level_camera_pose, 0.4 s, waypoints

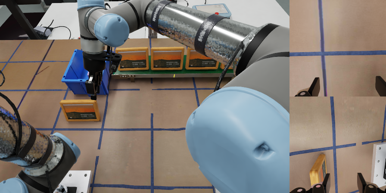R -217 523 370, -18 91 -37, -2 -38 -92, 45. L -670 625 307, 0 100 0, 100 0 -2, 87. Camera 746, -3 83 56, 100 4 0
R446631343482591463498462408045 L332656327500600500600500498087

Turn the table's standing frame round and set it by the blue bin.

done
